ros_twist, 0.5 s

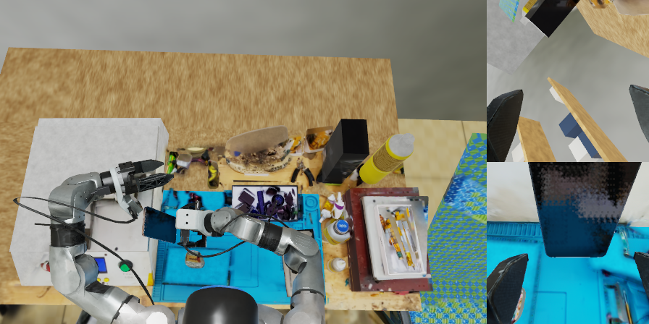R 242 144 71, -1 79 -62, 100 2 2, 81. L 334 159 269, 36 -89 -28, 60 45 -66, 82. Camera 78 -22 1034, 34 1 -94, 3 -100 0

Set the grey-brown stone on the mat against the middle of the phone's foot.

right_twist: {linear: {x: -0.087, y: -0.040, z: 0.005}, angular: {x: -0.19, y: 0.04, z: -0.03}}
right_gripper: {position: 0.082}
left_twist: {linear: {x: 0.000, y: 0.000, z: 0.000}, angular: {x: 0.00, y: 0.00, z: 0.00}}
left_gripper: {position: 0.082}
